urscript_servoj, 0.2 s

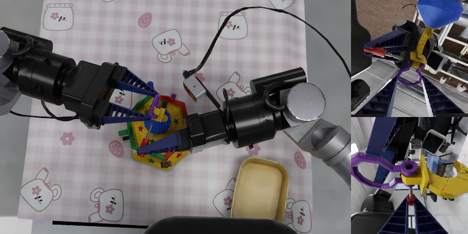R joints -37 -41 38 -101 -136 59 -85, 253 76 265, -23 97 0, -1 0 -100, 12. L joints -44 55 -39 -77 159 84 -10, 326 65 297, -29 -96 2, 90 -28 -33, 47. Camera 162 15 968, 21 1 -98, 3 -100 0
servoj([-0.6525, -0.7185, 0.6669, -1.7552, -2.3707, 1.0378, -1.4882]) # right
rq_move(227) # right
servoj([-0.7609, 0.9685, -0.6743, -1.3455, 2.7798, 1.4590, -0.1737]) # left
rq_move(138) # left

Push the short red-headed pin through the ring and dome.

servoj([-0.6667, -0.7116, 0.6602, -1.7234, -2.3806, 1.0553, -1.4911]) # right
rq_move(255) # right
rq_move(243) # left
